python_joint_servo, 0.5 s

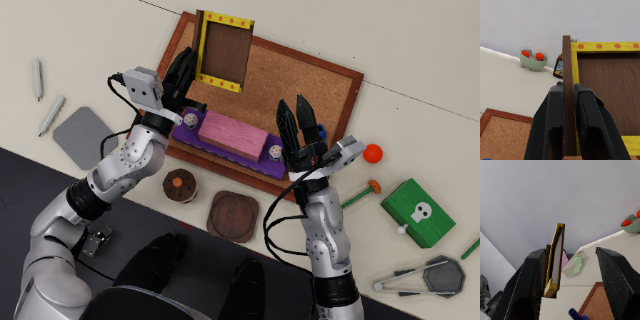R joints -35 -31 24 -6 82 1 5, 385 -35 229, 76 58 30, 61 -48 -63, 41. L joints -30 35 -20 -15 -57 4 35, 411 146 204, 100 -3 8, -6 -93 35, 7. Camera 147 -46 849, 21 8 -97, 37 -93 0
right.servo_j([-0.614, -0.547, 0.411, -0.106, 1.426, 0.009, 0.082])
right.gripper.move(0.041)
left.servo_j([-0.525, 0.604, -0.346, -0.262, -0.992, 0.076, 0.605])
left.gripper.move(0.007)

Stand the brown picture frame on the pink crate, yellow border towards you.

right.servo_j([-0.614, -0.546, 0.411, -0.107, 1.426, 0.009, 0.082])
right.gripper.move(0.040)
left.servo_j([-0.617, 0.479, -0.423, -0.108, -0.889, -0.062, 0.437])
left.gripper.move(0.000)
